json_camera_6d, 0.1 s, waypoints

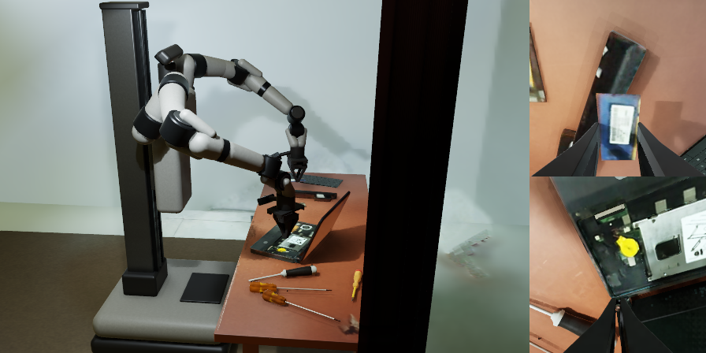R 65 178 1675, 2 94 34, 74 -24 63, 4. L 127 6 2170, 0 94 34, -16 -34 93, 29. Camera 823, 0 -94 -34
{"right": {"position": [0.065, 0.178, 1.675], "rotation": [-0.675, -0.238, 0.698, 0.738, -0.238, 0.632], "gripper": 0.004}, "left": {"position": [0.127, 0.006, 2.170], "rotation": [-0.987, 0.052, -0.153, -0.162, -0.336, 0.928], "gripper": 0.029}}

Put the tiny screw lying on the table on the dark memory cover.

{"right": {"position": [0.073, 0.163, 1.717], "rotation": [-0.690, -0.253, 0.678, 0.723, -0.232, 0.650], "gripper": 0.000}, "left": {"position": [0.142, -0.006, 2.203], "rotation": [-0.988, 0.051, -0.148, -0.156, -0.334, 0.929], "gripper": 0.027}}
